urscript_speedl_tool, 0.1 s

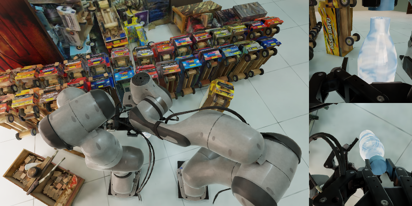R -52 860 386, 0 100 0, 68 0 -73, 30. L -50 952 386, 99 8 6, 6 0 -100, 87. Camera 1142, 0 88 48, 100 0 0

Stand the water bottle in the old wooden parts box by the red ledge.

speedl(in_tool([-0.005, -0.001, -0.002, 0.00, 0.00, 0.00]), a=5) # right
rq_move(254) # right
speedl(in_tool([-0.002, 0.004, 0.003, 0.00, 0.00, 0.00]), a=5) # left
rq_move(116) # left
